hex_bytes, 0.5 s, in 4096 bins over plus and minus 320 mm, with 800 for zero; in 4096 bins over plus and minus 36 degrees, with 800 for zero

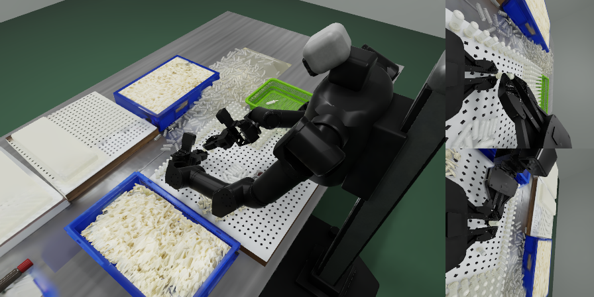R -77 987 953, -72 62 32, 41 0 91, 13. L -81 1042 955, 41 50 76, 88 0 -47, 4. Camera 1075, 0 73 69, 100 0 0

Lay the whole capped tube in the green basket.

81D8057E87FE7FD809F55800800800800800800FFF
